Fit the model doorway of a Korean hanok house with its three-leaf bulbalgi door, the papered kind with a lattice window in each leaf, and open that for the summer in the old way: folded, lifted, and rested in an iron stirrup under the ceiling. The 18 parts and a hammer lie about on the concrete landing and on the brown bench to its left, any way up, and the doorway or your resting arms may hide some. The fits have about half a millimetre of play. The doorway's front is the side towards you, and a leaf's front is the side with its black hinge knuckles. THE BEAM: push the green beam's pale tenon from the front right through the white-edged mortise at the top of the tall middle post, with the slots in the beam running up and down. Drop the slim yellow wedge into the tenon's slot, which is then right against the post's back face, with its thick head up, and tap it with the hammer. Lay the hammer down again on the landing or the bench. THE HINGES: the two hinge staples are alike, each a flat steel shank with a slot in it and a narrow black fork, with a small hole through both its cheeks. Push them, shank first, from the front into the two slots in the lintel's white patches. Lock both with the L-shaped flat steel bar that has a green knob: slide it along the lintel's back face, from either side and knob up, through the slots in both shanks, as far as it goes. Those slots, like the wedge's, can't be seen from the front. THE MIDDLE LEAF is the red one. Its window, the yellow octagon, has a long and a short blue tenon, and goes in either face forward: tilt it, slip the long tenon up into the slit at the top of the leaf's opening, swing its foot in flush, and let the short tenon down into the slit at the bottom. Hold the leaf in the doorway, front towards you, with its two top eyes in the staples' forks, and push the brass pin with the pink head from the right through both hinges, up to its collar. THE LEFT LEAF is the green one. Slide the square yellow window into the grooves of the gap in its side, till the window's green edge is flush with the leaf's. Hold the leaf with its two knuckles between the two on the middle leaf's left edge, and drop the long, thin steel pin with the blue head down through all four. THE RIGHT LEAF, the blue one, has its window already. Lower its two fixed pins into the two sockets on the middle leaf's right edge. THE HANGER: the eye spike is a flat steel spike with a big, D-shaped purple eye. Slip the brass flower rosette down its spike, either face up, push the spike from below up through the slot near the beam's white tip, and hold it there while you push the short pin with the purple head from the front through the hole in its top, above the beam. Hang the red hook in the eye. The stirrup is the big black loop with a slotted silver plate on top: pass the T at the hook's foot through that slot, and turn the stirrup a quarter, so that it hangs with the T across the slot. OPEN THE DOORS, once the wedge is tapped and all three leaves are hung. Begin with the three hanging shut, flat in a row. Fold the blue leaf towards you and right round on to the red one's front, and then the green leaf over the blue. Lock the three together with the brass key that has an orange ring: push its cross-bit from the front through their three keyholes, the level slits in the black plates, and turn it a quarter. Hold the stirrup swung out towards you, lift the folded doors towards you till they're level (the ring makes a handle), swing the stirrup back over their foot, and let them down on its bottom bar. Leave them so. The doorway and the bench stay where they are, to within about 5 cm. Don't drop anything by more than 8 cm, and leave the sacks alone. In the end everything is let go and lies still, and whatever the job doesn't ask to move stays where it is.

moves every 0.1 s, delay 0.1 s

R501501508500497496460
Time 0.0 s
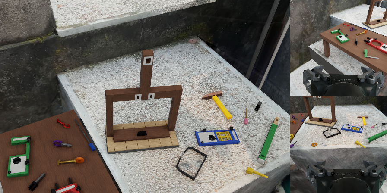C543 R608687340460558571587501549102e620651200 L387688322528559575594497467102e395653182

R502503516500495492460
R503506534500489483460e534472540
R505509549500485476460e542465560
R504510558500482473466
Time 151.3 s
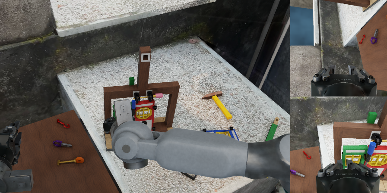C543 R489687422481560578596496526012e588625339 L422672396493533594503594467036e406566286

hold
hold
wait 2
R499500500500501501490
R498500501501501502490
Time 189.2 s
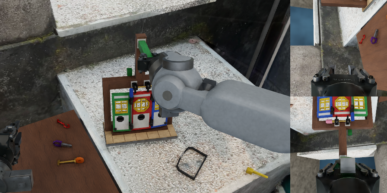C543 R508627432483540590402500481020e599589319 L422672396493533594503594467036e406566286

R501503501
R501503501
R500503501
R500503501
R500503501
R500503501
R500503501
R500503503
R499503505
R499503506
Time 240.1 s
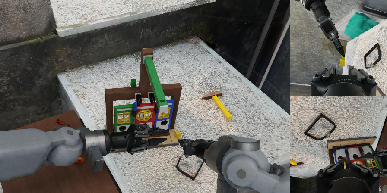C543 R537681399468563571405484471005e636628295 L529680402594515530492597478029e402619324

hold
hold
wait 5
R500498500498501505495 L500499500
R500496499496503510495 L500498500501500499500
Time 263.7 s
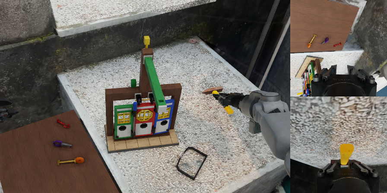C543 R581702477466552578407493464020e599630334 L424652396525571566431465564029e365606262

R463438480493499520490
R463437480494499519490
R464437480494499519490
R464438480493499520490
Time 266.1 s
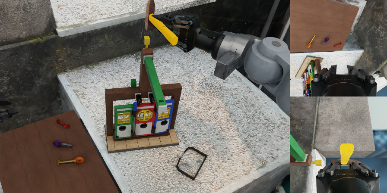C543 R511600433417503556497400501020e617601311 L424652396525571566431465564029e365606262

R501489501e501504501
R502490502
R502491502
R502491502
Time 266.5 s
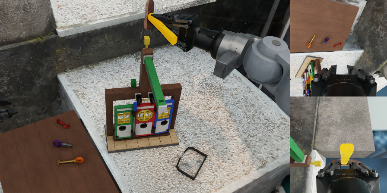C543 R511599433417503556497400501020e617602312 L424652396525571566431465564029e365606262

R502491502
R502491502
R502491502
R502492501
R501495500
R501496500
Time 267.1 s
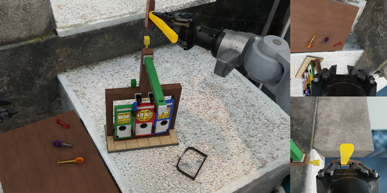C543 R511598433417502556497400500020e617602312 L424652396525571566431465564029e365606262

R501497500
R501497500
R501497500
R501497500
R500497500
hold
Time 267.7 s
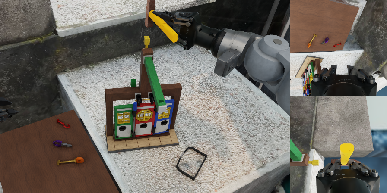C543 R511598433417502556498400500020e617602311 L424652396525571566431465564029e365606262

hold
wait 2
R499497500
R498495500
R499527500
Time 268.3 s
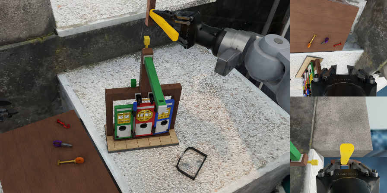C543 R511597433418502557498400500020e618602312 L424652396525571566431465564029e365606262

R498560500
R499556500
R499526499
R499474498
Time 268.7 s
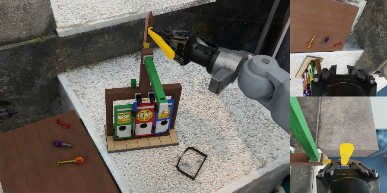C543 R511610434418501557499400500020e618606312 L424652396525571566431465564029e365606262

R499447498
R498453499e497491499
R498482499e499500501
R500539501
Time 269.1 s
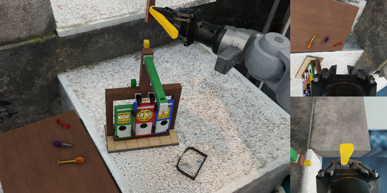C543 R511595433418500557499400499020e618603312 L424652396525571566431465564029e365606262

R500569501
R500558500
R499525498
R498483498
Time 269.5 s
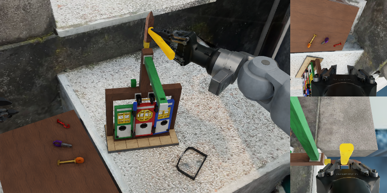C543 R511610434418500557499400499020e619607313 L424652396525571566431465564029e365606262

R498459498
R498463499
R499484499
R499506500
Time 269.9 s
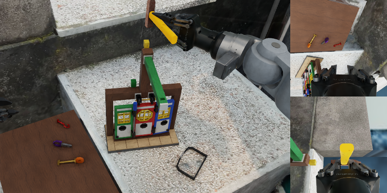C543 R511599433418501557499400499020e618604312 L424652396525571566431465564029e365606262

R499507500
R499505499
R499505499
R499505499
R499505499
R499505499
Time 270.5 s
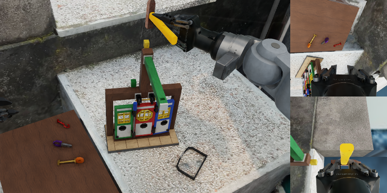C543 R511599433418501557499400500020e618604312 L424652396525571566431465564029e365606262

R499503499
R499502500
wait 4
R506507501502500497490
R512514503503501494490
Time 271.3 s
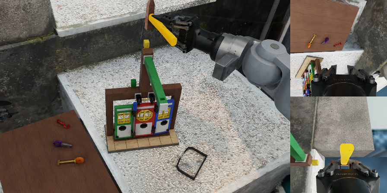C543 R511601433417502556497400499020e618604312 L424652396525571566431465564029e365606262

R523523507503503491490
R529528507504504487490
R538536508505504483490
R542542509506504481490
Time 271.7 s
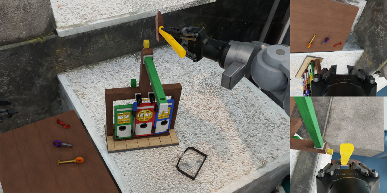C543 R520612435421513560480402495020e621605309 L424652396525571566431465564029e365606262

R546546511507505480490
R546547510507505479490
R543547509506505479490
R541548509507505479490
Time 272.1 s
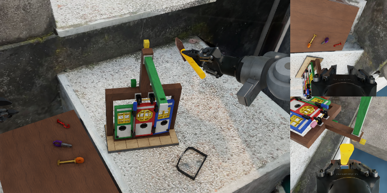C543 R539632438432531566449414489020e624606305 L424652396525571566431465564029e365606262

R538552508507505479490e508510494
R536554507506505480490e507511496
R533556506506504480490
R532557506506504479490
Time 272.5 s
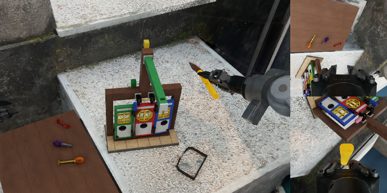C543 R555653442449544574424436486020e627609303 L424652396525571566431465564029e365606262

R532559505506505479490
R531560505506505479490
R530561504506504479490
R529560504506504478490
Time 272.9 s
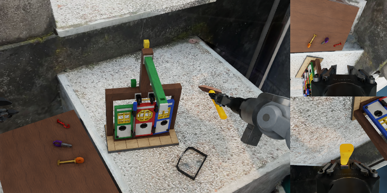C543 R569677444471550582407465488020e627612305 L424652396525571566431465564029e365606262

R528557504505504479490
R526555504505503481490
R520545504504503486490
R516537503503503490490
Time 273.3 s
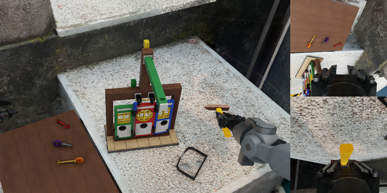C543 R580699446489550586401494491020e623615312 L424652396525571566431465564029e365606262

R507527503502501494490
R503525501
R502518501
R501513501
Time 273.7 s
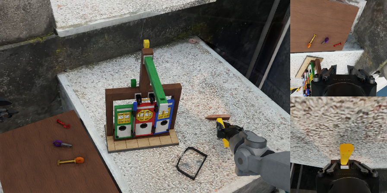C543 R583711446494549587400501493020e620619317 L424652396525571566431465564029e365606262

R501505502
hold
R501497502
R500497502
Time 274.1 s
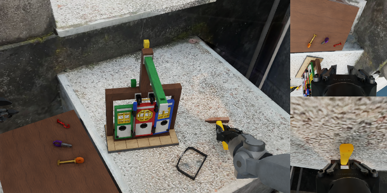C543 R583714446495549587400502493020e619620318 L424652396525571566431465564029e365606262

R500498502
R500498502
R500498501
R500497501
R500497501
R500497501
R500497501
R500497501
R500498501
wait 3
R500502500
R500503500
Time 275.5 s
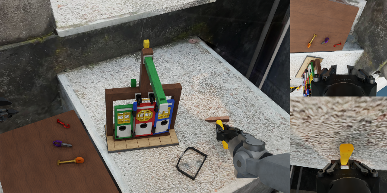C543 R583713446495549587400502493020e619620318 L424652396525571566431465564029e365606262

R500505500
R500505501
R500505501
R500504500
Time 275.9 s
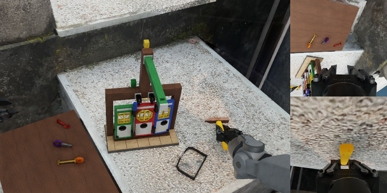C543 R583714446495549587400502493020e619621318 L424652396525571566431465564029e365606262

R499503500
R499503500
R499503500
R500500500
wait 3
R500500500500500500521
R500500500500500500521
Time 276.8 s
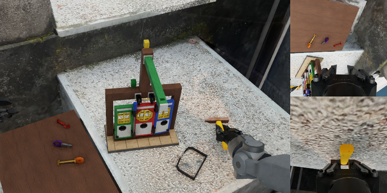C543 R583715447495548587400502493021e618621318 L424652396525571566431465564029e365606262

R500500500500500500518
R500501500500500500506
hold
hold
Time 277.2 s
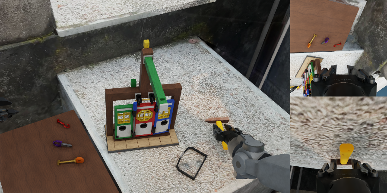C543 R583714447495548587400502493039e619621318 L424652396525571566431465564029e365606262

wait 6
R501494495
R501488490
R503480483
R502476477
R490475482500492501500
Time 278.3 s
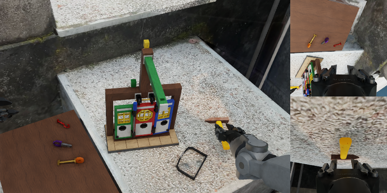C543 R583708442495548588400502493039e622618314 L424652396525571566431465564029e365606262

R478477487500484501500
R471475491501476501461
R462471493502471502461
R465470496502471501472
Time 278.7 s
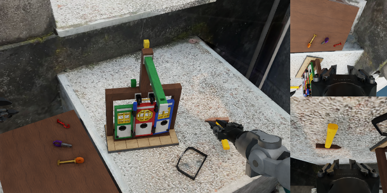C543 R570698437468547582407500464018e626614307 L424652396525571566431465564029e365606262

R466471497502471501491
R465470499502471501500
R465470500502472500500
R467473500502474500500
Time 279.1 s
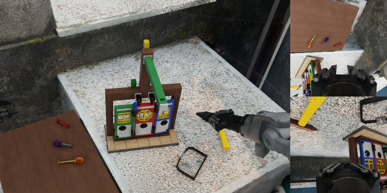C543 R553686433433544560433499426000e622612311 L424652396525571566431465564029e365606262

R469474501503475501500
R476481502502480501500
R482485504502485500500
R489490503501491500500
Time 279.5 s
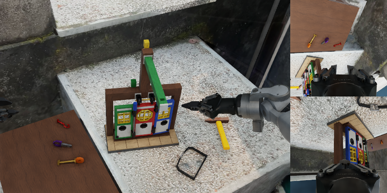C543 R540677432416542534462501407000e613614322 L424652396525571566431465564029e365606262

R493493503501495500500
R497497502
R499498502
hold
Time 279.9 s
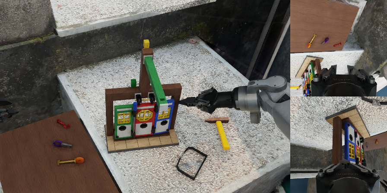C543 R537675432414542529469502405000e608615326 L424652396525571566431465564029e365606262

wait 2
R499500501
R497501502
R495502502
R495502502
R496502502
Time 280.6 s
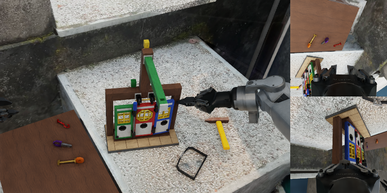C543 R536675433414542529469502405000e607615327 L424652396525571566431465564029e365606262

R496503502
R496503502
R496502502
R496502503
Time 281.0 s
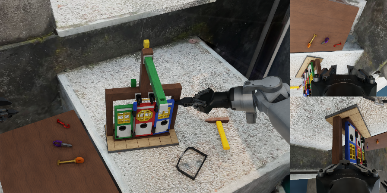C543 R535676433414542529469502405000e606616327 L424652396525571566431465564029e365606262

R495502503
R495502502
R495501501
R495500500
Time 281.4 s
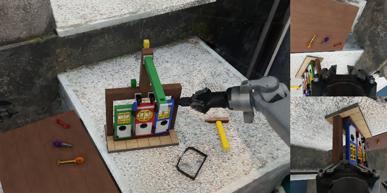C543 R533677434414542529469502405000e605616328 L424652396525571566431465564029e365606262

R495500500
R497500499
R498499499
hold
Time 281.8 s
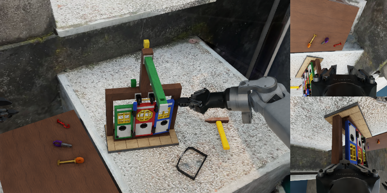C543 R532677434414542529469502405000e605616328 L424652396525571566431465564029e365606262

hold
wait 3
R498500500
R496500500
R497500497
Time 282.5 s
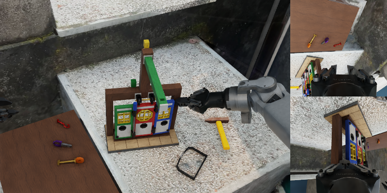C543 R531677434414542529469502405000e605616328 L424652396525571566431465564029e365606262

R498500493
R502501489
R505502487
R505501485
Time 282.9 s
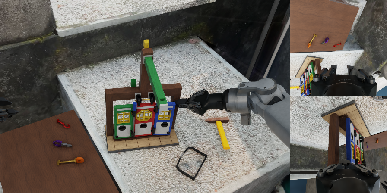C543 R531677431414541529469502405000e607614326 L424652396525571566431465564029e365606262

R504501484
R502501482
R500501479
R497501477
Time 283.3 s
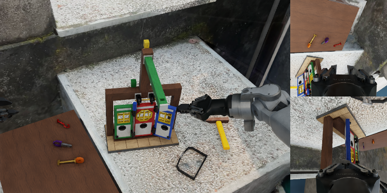C543 R532677425414542529469502405000e612612322 L424652396525571566431465564029e365606262

R494501476
R489501477
R486501479
R482501482
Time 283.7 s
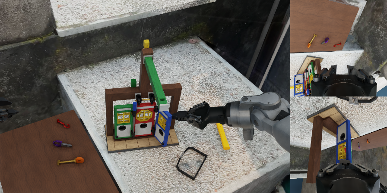C543 R528676417414541529469502405000e616609317 L424652396525571566431465564029e365606262

R480502485
R478502489
R477503493
R477502498
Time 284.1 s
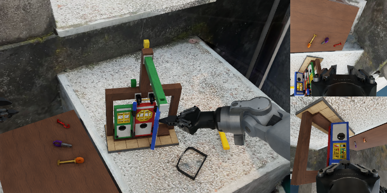C543 R520677413414541529468502405000e616607316 L424652396525571566431465564029e365606262

R478500501
R482502504
R485502506
R489502508
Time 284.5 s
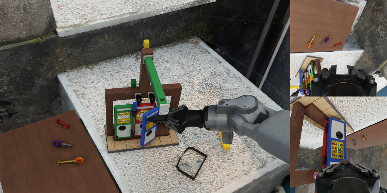C543 R512677413414541529469502405000e612607319 L424652396525571566431465564029e365606262

R491501508
R493501507
R495501507
R496501507
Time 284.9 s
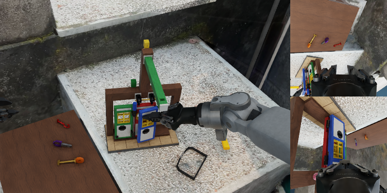C543 R508677416414542529469502405000e609607322 L424652396525571566431465564029e365606262

R496501507
R497501504
hold
hold
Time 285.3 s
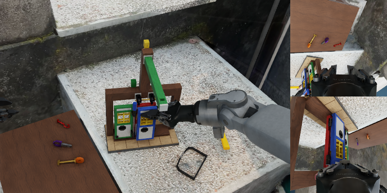C543 R507677418414542529469502405000e608607323 L424652396525571566431465564029e365606262

hold
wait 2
R506498495 L505502503499501499471
R512495490 L510504505499501498471
R523493484 L520508511499502496482
